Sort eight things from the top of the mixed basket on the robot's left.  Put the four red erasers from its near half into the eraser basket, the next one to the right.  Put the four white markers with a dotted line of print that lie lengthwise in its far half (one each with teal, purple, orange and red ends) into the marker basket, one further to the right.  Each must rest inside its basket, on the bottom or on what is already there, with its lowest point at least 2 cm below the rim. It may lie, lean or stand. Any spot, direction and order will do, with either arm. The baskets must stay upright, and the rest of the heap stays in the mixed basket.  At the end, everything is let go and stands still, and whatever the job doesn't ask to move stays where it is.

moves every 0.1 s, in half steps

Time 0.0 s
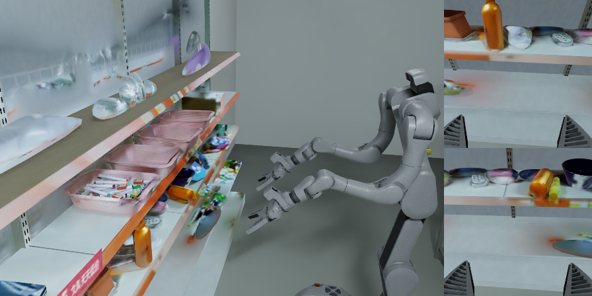C520 R552746758422563508513504599119e696687724 L530741643423562511511497599120e676686611 E500521

R524506496 L510472484500500502495 E498498
R548514495499500496500 L520446471500502502494
R564522492501500494500 L535420450500502502485
R565522490501500494500 L543400439500502502489
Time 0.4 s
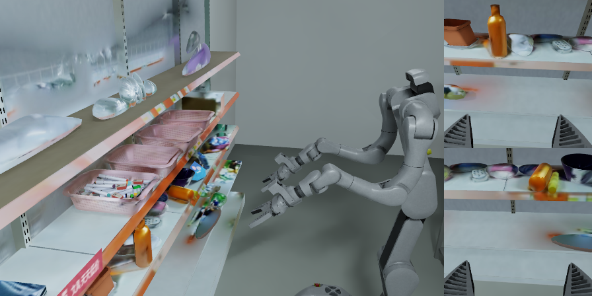C520 R560748757424564508513504599119e702688723 L535728636422561512512497599103e679686607 E500521

R565524490501500494500 L546392434501502504485
R565524490501500494500 L546392434499502504490
R565524490501500494500 L540410445498502502489
R565524490501498492500 L532428459500502502495
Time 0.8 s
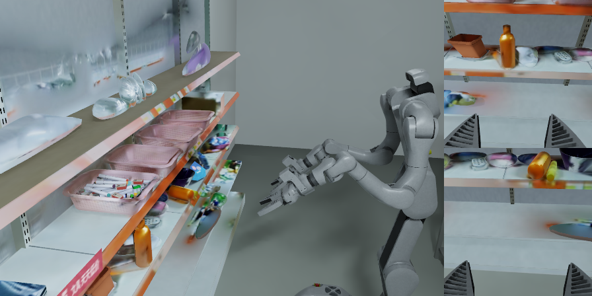C520 R572752755426567508514503599119e712689722 L543708624420559513514497599085e682685598 E500521

R565524490501498492500 L524448472500502502494
R565522490 L519464479
R567522487499500494500 L521456468498500498491e502440382
R565522490501500494500 L525440452496500499493e502424372
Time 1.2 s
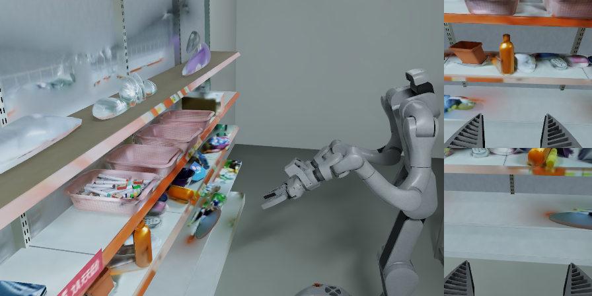C520 R584755754429570508514503599119e721688721 L546700622419557515516495599074e684679586 E500521

R565522490501500494500 L533422438496500499490e507416375
R565522488501500494500 L538406429496500501493e514414384
R563520490501500494500 L543390422496502503487e524406393
R563520490 L544382422497502505491e530404404
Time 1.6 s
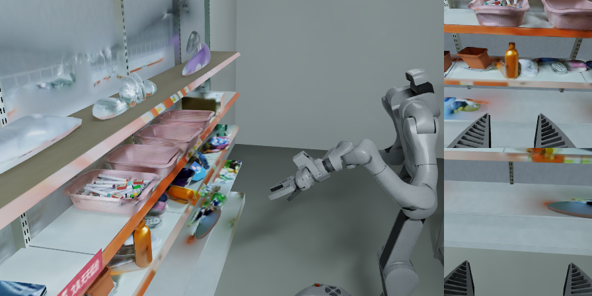C520 R596759752431572508514502599119e731687719 L553683611419556517517495598056e687666568 E500521

R565520490499498494500 L545384424495502505485e534408422
R565520490501498494500 L542396433494502503490
R564520492501500494500 L534424448496502501490
R563520490 L526444458498502500496e533436464
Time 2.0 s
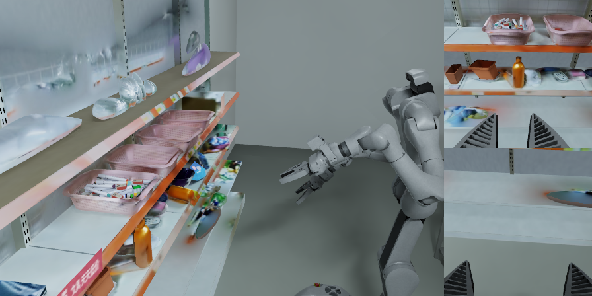C520 R608763750434575508513501599119e740684718 L560662598417554517518497598039e693652556 E500521

R539512492 L515476477e525458478
R517506495 L505500495
L502504502
hold
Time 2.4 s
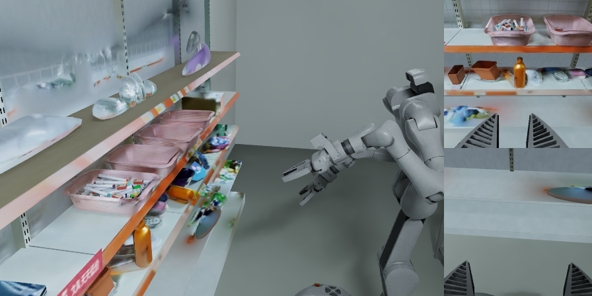C520 R612764750434575508513501599119e743683717 L562660597418554517519497598037e695647554 E500521

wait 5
B505500499
B510500499
B515499499
B519499499
B521499500
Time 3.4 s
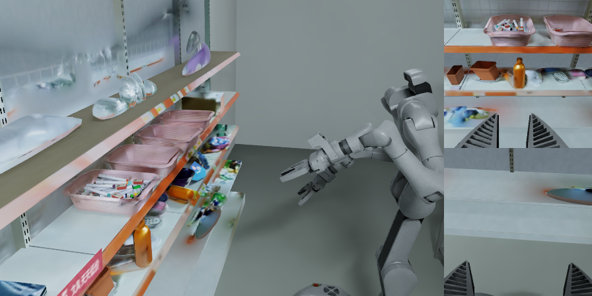C520 R609764750434575508513501599119e741683718 L559660597418554517519497598037e693647554 E500521

B522499500
B522499499
B522499499
B522499499
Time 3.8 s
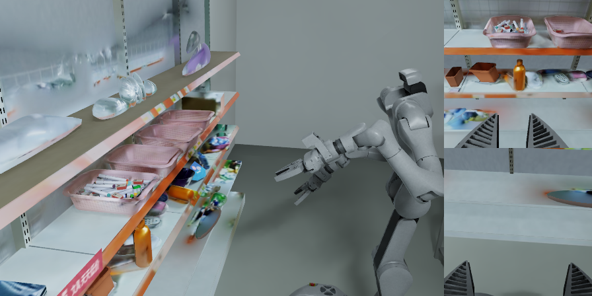C520 R604764751434575508513501599119e736683718 L554660598418554517519497598037e688647555 E500521

B522499499
B522499499
B522499499
B521498499
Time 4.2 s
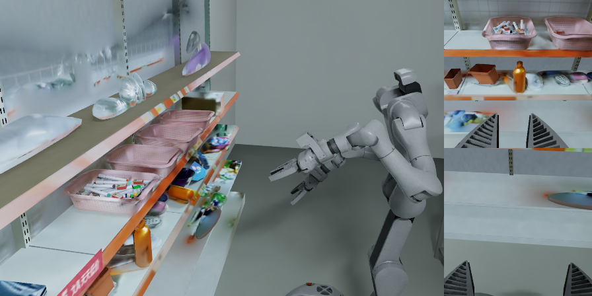C520 R599764752434575508514501599119e731683719 L549660599418554518519497598037e683647556 E500521

B521498499
B521498499
B521498499
B522498499
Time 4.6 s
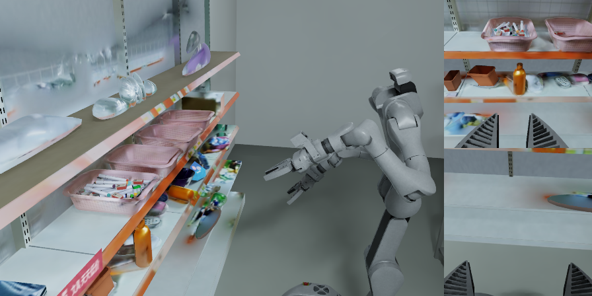C520 R595764753434575508514501599119e726683720 L544660600418554518519497598037e677647557 E500521

B522498499
B522498499
B522498499
B522497499
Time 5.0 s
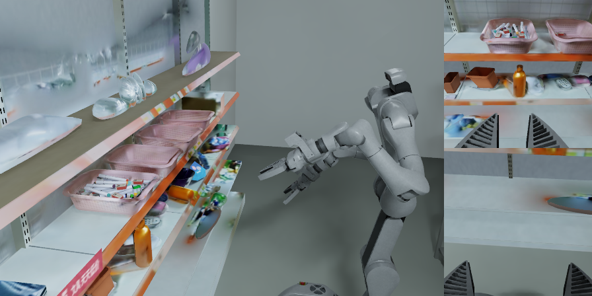C520 R590764753434575508514501599119e721683721 L539660601418554518519497598037e672647557 E500521

B522497499
B522497499
B522497499
B522498499
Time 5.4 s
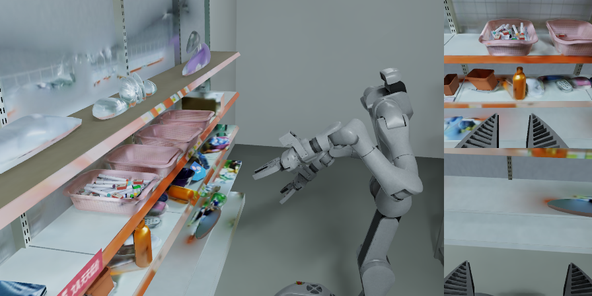C520 R585764755434575508514501599119e716683721 L533660602418554518519497598037e667647558 E500521

B522498499
B522498499
B521498498
B521497498
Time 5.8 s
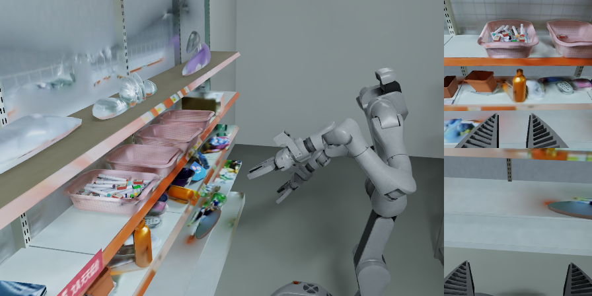C520 R580764756434575509514501599119e711683722 L528660603418554518519497598037e662647559 E500521

B521497499
B522497499
B522497499
B522498499
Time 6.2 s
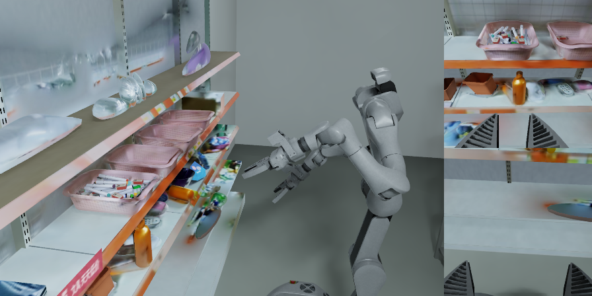C520 R575764757434575509514501599119e706683723 L523660605418554518520497598037e657647560 E500521

B522498499
B522498499
B522498499
B522498499
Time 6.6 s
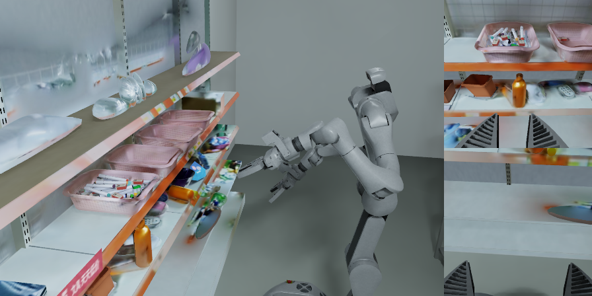C520 R570764758434575509515501599119e701683724 L518660606418554518520497598037e651647561 E500521

B522497499
B522497499
B521497499
B521497499
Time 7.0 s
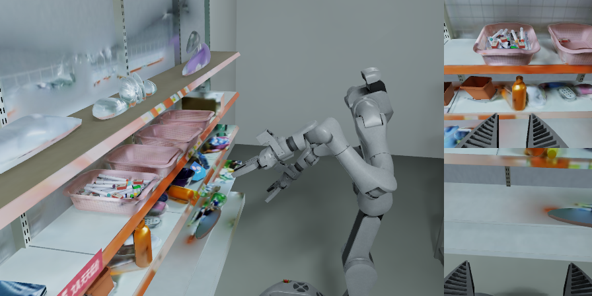C520 R565764759434575509515501599119e696683725 L513660607418554518520497598037e646647562 E500521

B521498499
B522498499
B522498499
B522498499
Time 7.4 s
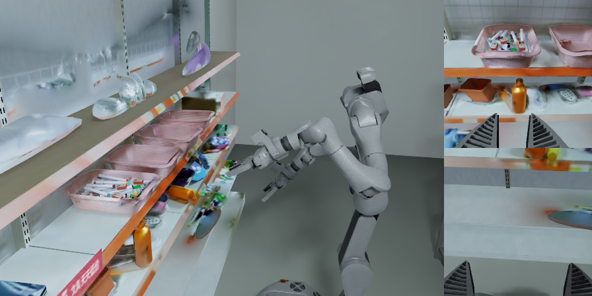C520 R560764760434575509515501599119e691683726 L508660608418554519520497598037e641647563 E500521

B522497499
B522497499
B522497499
B522497499
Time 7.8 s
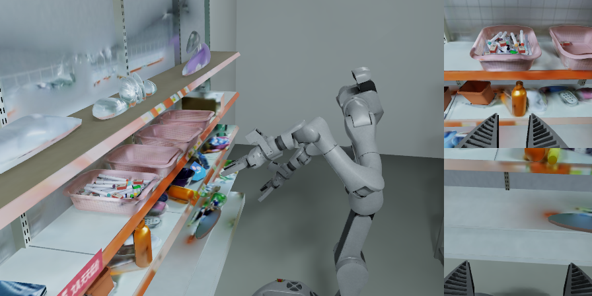C520 R555764761434575509515501599119e686683727 L503660609418554519520497598037e636647564 E500521

B522498499
B522498499
B522498499
B522498499
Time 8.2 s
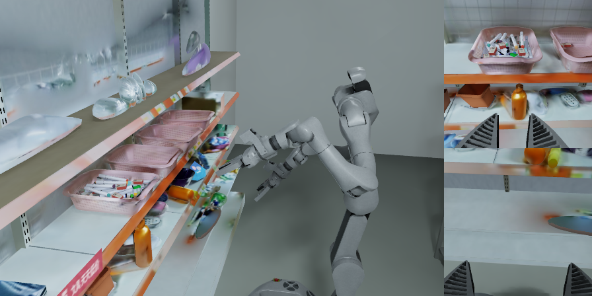C520 R550764762434575509515501599119e681683727 L497660610418554519520497598037e631647565 E500521

B521497499
B521497499
B521497499
B522498499
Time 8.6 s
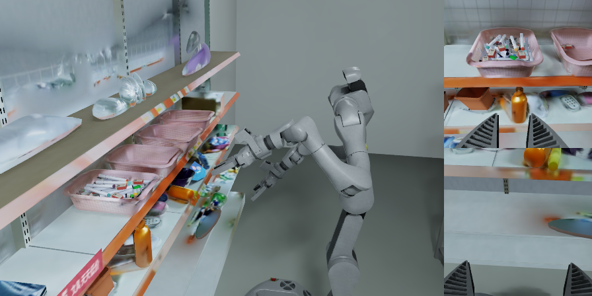C520 R546764763434575509515501599119e676683728 L493660611418554519520497598037e626647566 E500521

B522498498
B522498499
B522498499
B522497499
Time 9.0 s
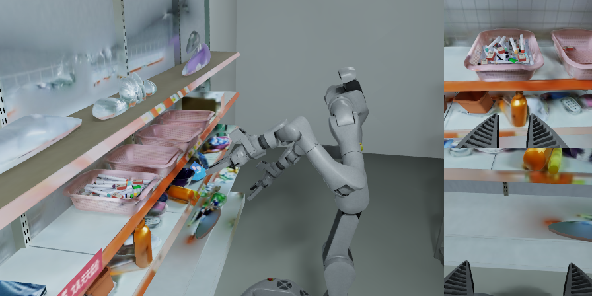C520 R541764764434575509515501599119e672683729 L487660612418554519521497598037e620647567 E500521

B522497499
B522497499
B522497499
B522498499
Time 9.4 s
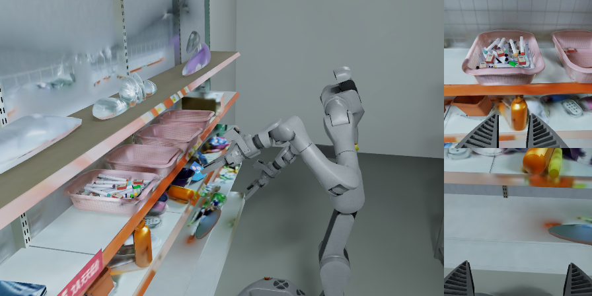C520 R536764765434575509516501599119e667683730 L482660614418554519521497598037e615647568 E500521

B522498499
B522498499
B522498498
B521497499
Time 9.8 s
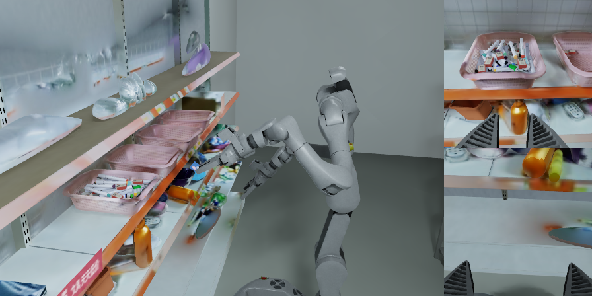C520 R531764766435575510516501599119e662683731 L477660615418554519521497598037e610647569 E500521

B521497499
B521497499
B522498499
B522498499
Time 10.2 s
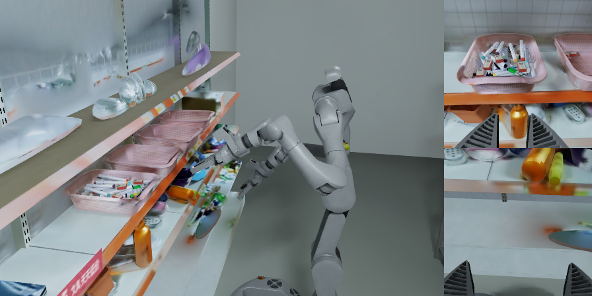C520 R526764768435575510516501599119e657683732 L472660616418554519521497598037e605647570 E500521

B522498499
B522498499
B522497499
B522497499
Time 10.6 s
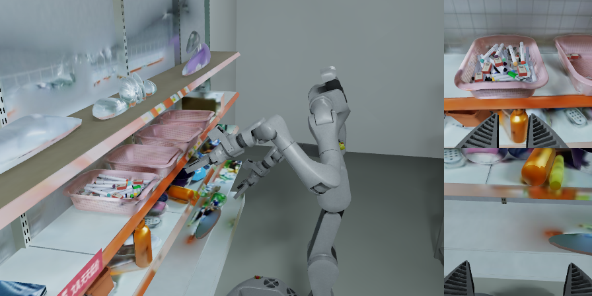C520 R521764769435575510516501599119e652683733 L467660617418554520521497598037e600647571 E500521

B522497499
B522497499
B522498499
B522498499
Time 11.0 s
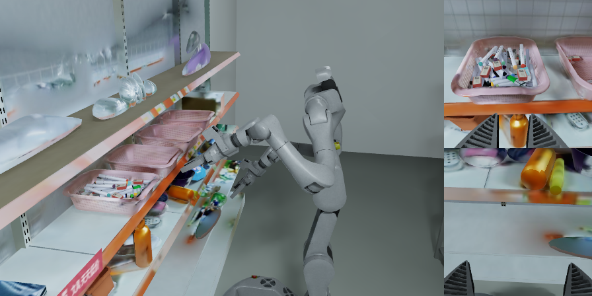C520 R516764770435575510516501599119e647683734 L462660619418554520521497598037e594647572 E500521

B522498499
B521498498
B521497498
B521497499
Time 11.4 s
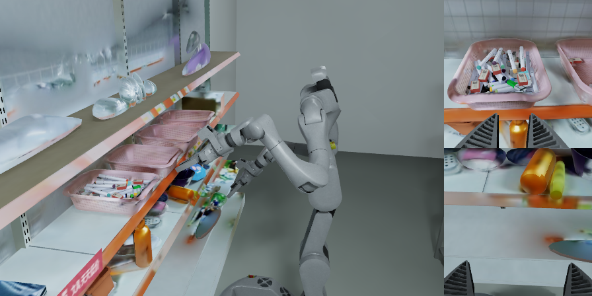C520 R512764771435575510516501599119e642683735 L457660620418554520522497598037e589647573 E500521

B522497499
B522498499
B522498499
B522498499
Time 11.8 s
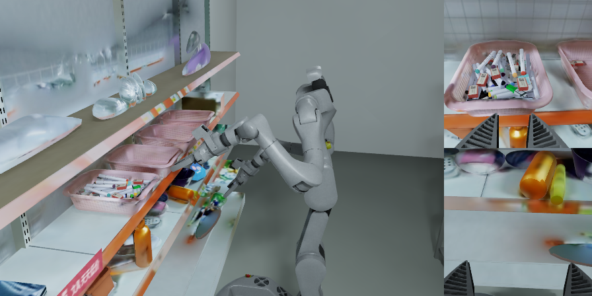C520 R507764772435575510517501599119e638683735 L452660621419554520522497598037e585647574 E500521

B522498499
B522497499
B522497499
B522497499
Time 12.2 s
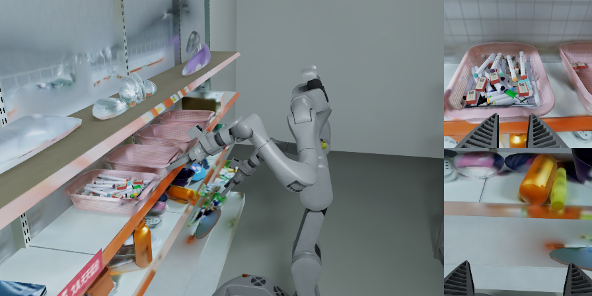C520 R502764773435575510517501599119e632683737 L446660622419554520522497598037e579647575 E500521

B522497499
B522498499
B522498499
B522498499
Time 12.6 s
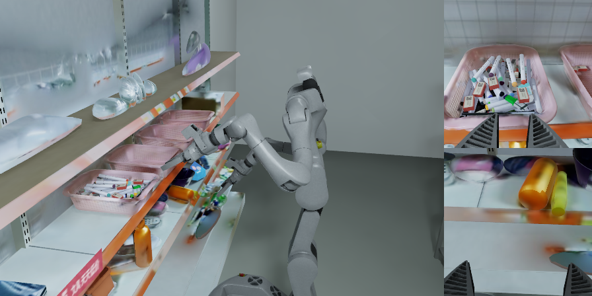C520 R497764774435575510517501599119e627683738 L441660624419554520522497597037e574647576 E500521

B522498499
B522497499
B521497499
B521497499
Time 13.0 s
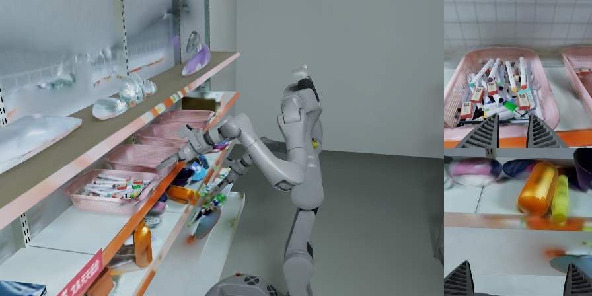C520 R492764776435575510517501599119e622683738 L436660625419554520522497597037e569647577 E500521

B516498499
B512498499
B507498499
hold
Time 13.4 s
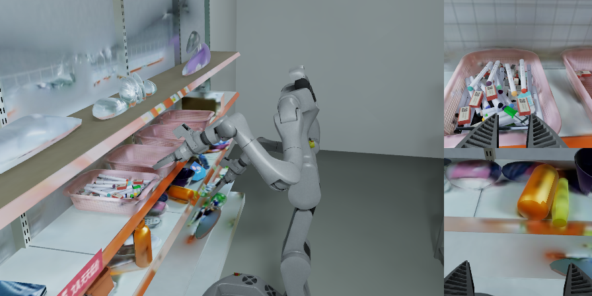C520 R489764776435575510517501599119e619683739 L433660626419554520522497597037e565646577 E500521

hold
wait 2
L482506510497494494500
L461510522496490489500
L453514521495488487500e448374474
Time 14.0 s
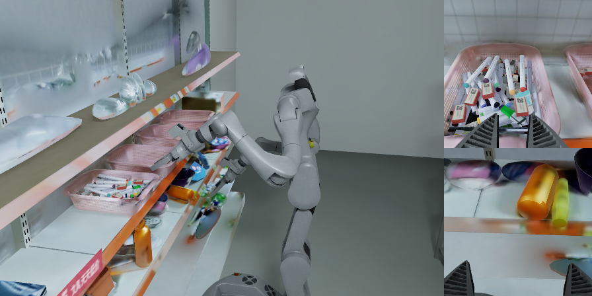C520 R489764776435575511517501599119e619683739 L429662629421559516518496598037e559637575 E500521

L451512520493488487500e444366484
L459524520493490485500
L458512514494490489500
L460494512495490495500
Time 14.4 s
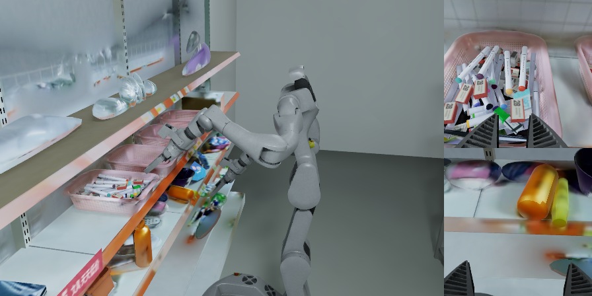C520 R489764776435575511517501599119e619683739 L421668634427568509510498599037e548615575 E500521

L461480510495492497500
L471486508497494496500
L464462505499494504500
L469460508501496506500e470518504
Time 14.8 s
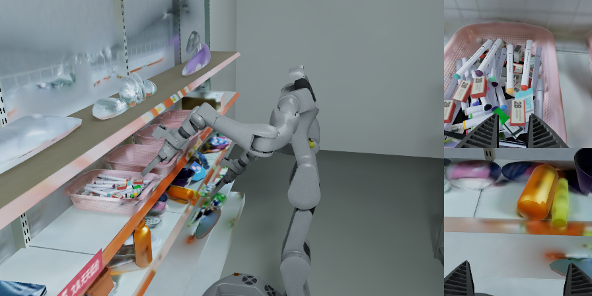C520 R489764776435575511517501599119e619683739 L417671635430571504506500600037e540607578 E500521

L476466511501498504500e472534503
L494512511
L504534511502500500500
L511538504
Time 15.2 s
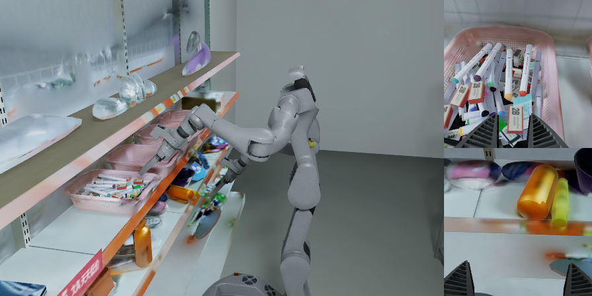C520 R489764776435575511517501599119e619683739 L416673636430571504505499600037e538611578 E500521

L507518503e498518500
Le498516500
hold
hold
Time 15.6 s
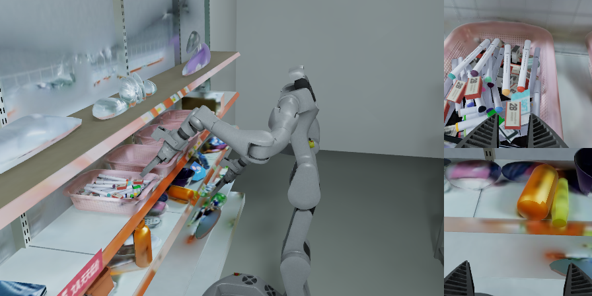C520 R489764776435575511517501599119e619683739 L416674637430571504505499600037e538613578 E500521

hold
hold
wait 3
L484500501
L466500503
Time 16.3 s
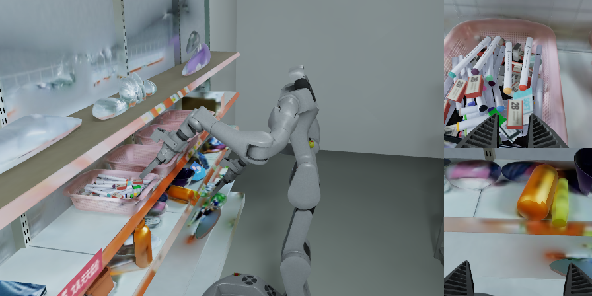C520 R489764776435575511517501599119e619683739 L415676636431572503505500600037e536614579 E500521

L460502506
L467510507
L481526508
L485526509
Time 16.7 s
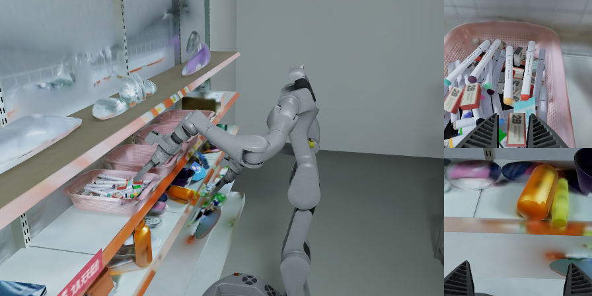C520 R489764776435575511517501599119e619683739 L409679636430571503504500600037e532619580 E500521

L491522508
L495520507
L499514504
L501510504
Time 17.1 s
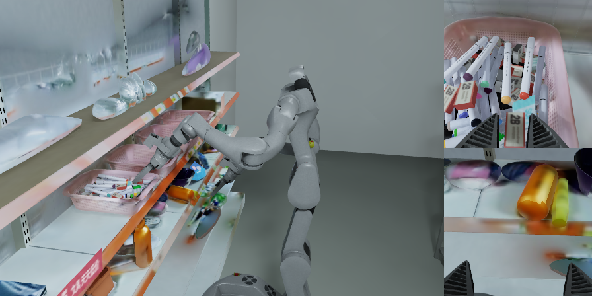C520 R489764776435575511517501599119e619683739 L408682636430571503505500600037e531621581 E500521

L500504502502500500472
L501502504502500500472
L500500502502500500487
L500500502502500500487
